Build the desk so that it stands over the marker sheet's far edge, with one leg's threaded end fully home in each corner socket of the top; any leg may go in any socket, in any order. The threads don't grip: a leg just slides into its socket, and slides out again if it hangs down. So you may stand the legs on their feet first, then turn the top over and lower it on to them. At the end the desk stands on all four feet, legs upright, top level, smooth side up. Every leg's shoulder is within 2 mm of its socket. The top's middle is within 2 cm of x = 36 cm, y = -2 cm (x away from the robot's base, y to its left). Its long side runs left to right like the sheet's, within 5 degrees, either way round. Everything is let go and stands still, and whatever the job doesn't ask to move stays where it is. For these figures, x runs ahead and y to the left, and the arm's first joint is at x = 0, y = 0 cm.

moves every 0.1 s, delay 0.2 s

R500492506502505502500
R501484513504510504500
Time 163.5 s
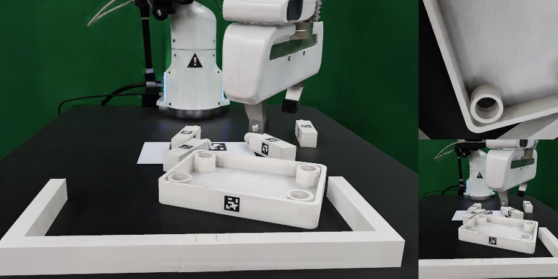C516 R520530365500600508554493584080e497404449

R502474520507515507500
R502464525509519509500
R502456528509521510500
R501453529509522510500
R500450532509522510500
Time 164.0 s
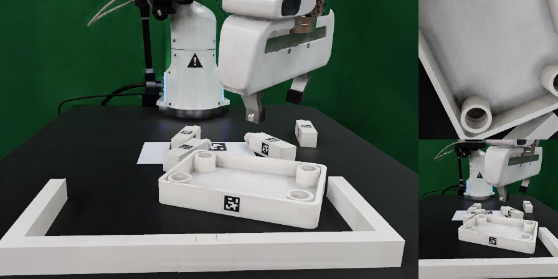C516 R521525370495598518568490573080e498402452

R500450534510522509500
R501447537510523509500
R503444539510523508500
R504441543509524508500
R505438545509523508500
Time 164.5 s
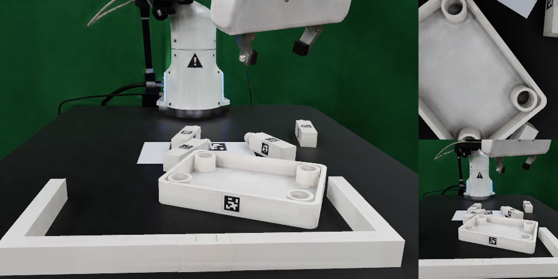C516 R521507383489593534587493548080e498396464

R505436547509523508500
R504435549509523508500
R503442546508522507500
R503448541508520505500
R502466529505514503500
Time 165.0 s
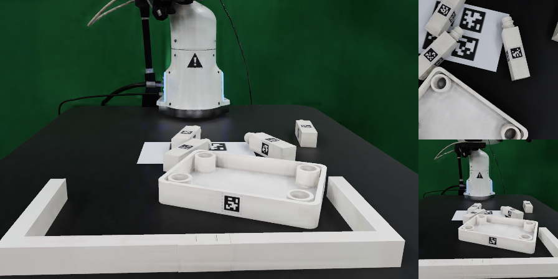C516 R522488397489588547597498525080e496391474

R501481518503509501500
R501492510501505500500
R501497508501504499500
R501498508501503499500
R501498508501503499500
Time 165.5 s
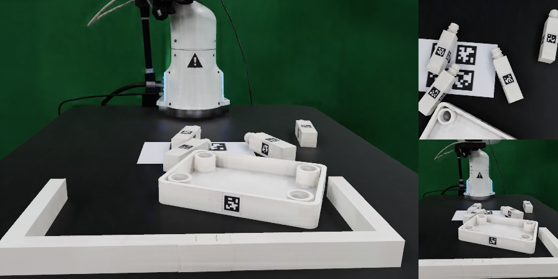C516 R523480402491586551599501515080e495389481

R500498507
R500498505
R500497504
R500497503
R500497502
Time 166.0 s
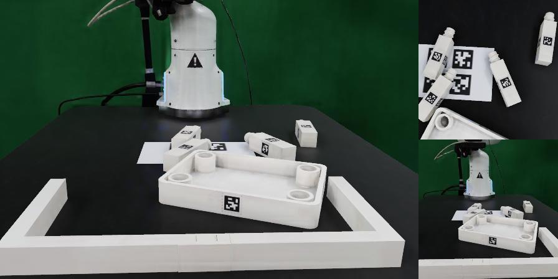C516 R523480403494585552599500512080e495389481

R500498501
hold
hold
hold
R500502499
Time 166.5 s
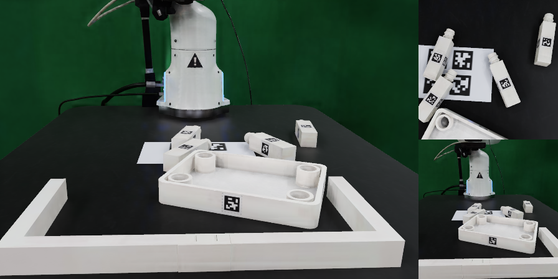C516 R523479404494585552599500513080e495389483

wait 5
R493515493495503501494
R485528488490506501494
R475546481484509502490
R466557477480511502493
R460561476478511503489
R457562475477511504492
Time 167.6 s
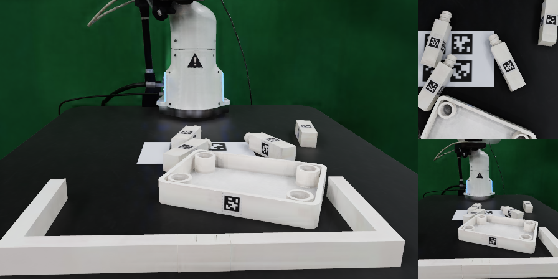C516 R518491398499592539600500502066e494389482

R457561476477511505488
R457561476478511505491
R459558479478511505488
R460555482478511505492
R462550485478511505489
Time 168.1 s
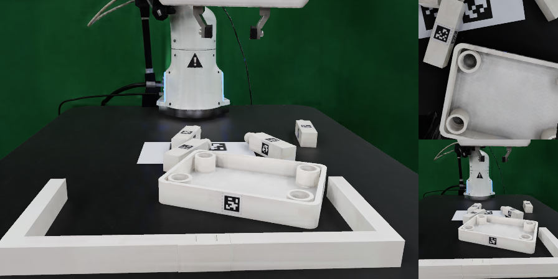C516 R504511390501599513599501486049e492390478

R464545489478511504493
R468540490480509504492
R472537490482508504495
R482526492489505503500
R492516494494502502500
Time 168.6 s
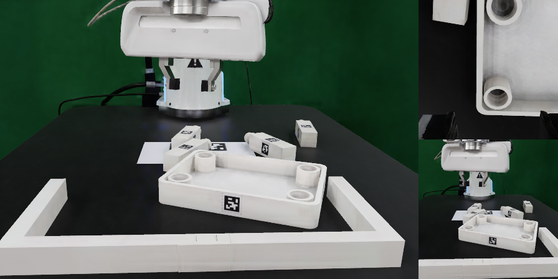C516 R489528386495599484595500469035e491393468

R501507495
R504501494498498501500
R504499494498497501500
R502499495499497501500
R501500495
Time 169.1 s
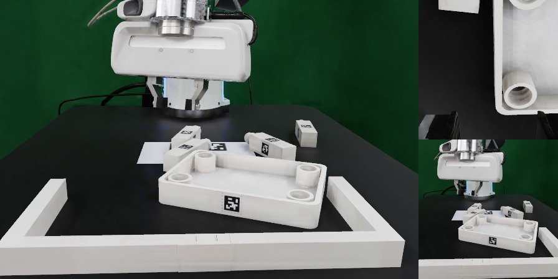C516 R488531386494598481594500467034e491395463

R500500496
R500501497
R499501498
R499502499
R499502500
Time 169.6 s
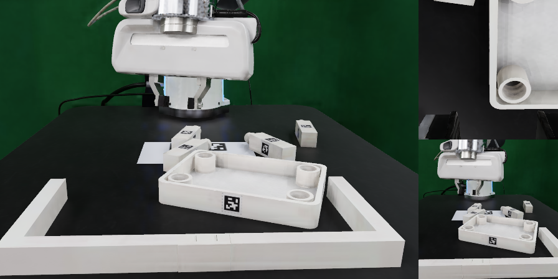C516 R489531385494598480595500469034e491395463

R499502500
hold
hold
hold
hold
hold
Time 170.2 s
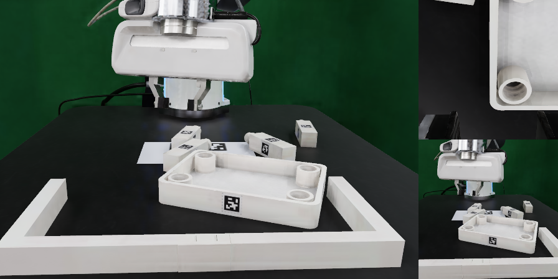C516 R488532384493598481595500469034e491397461

R500510502
R501521504
R501536505
R502546504499501500500
R502551503
R503552500
R503545497
R502537496
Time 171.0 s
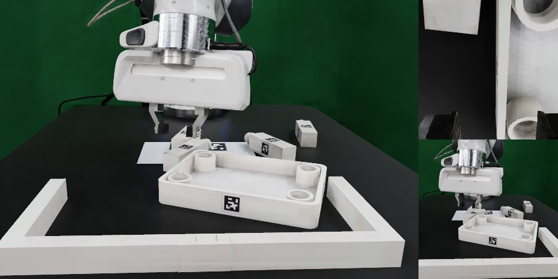C516 R488547387494598482595500468034e494404450

R501525495
R500515496
R501507497
R501502498
R501499499
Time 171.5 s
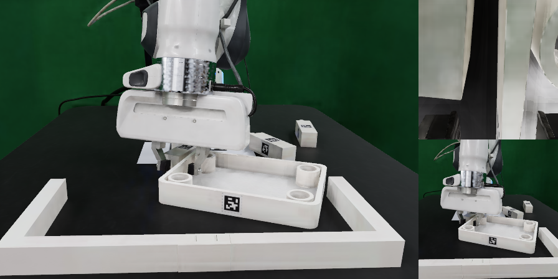C516 R488557386494598482595500468034e496411441

R501498499
R501498499
R501498500
R501498500
R501499501
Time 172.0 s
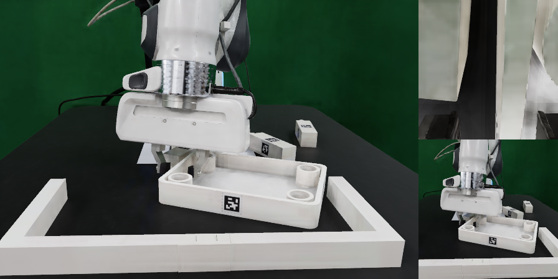C516 R489556386493598481595500468034e496412440

R501500502
R500500503
R499500503
R499500503
R499499503
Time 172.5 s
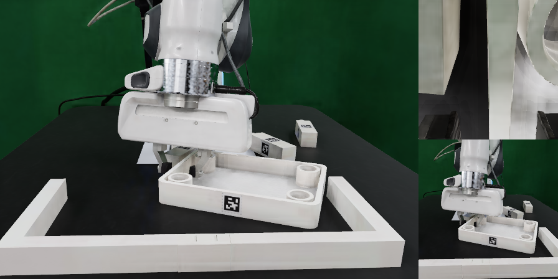C516 R489556385493598480595500467034e497412440

R500499502
hold
hold
hold
hold
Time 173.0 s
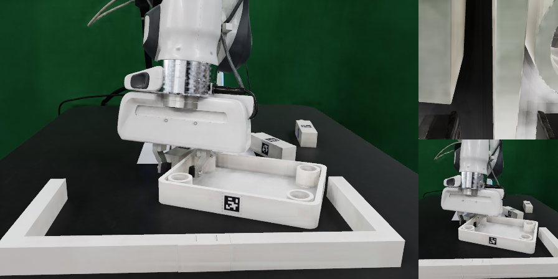C516 R489557386493598480594500467034e497412440

R500498500500499500465
R500498500500499500465
R500498500500500500480
R500499501501500500494
R500499501501500500494
R500499501501500500494
